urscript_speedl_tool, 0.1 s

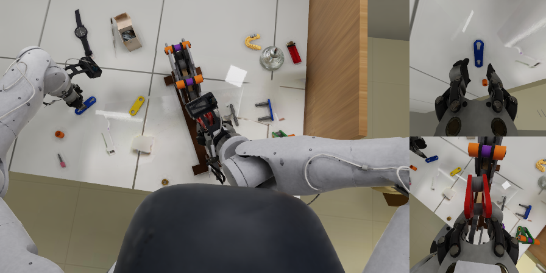R 2 830 218, -39 72 58, 86 6 50, 33. L -405 978 326, 0 100 0, 67 1 -74, 38. Camera 1030, 0 98 21, 100 0 0

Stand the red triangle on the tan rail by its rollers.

speedl(in_tool([-0.073, -0.006, 0.046, -0.35, -1.06, 0.41]), a=5) # right
rq_move(209) # right
speedl(in_tool([0.000, 0.000, 0.000, 0.00, 0.00, 0.00]), a=5) # left
rq_move(173) # left
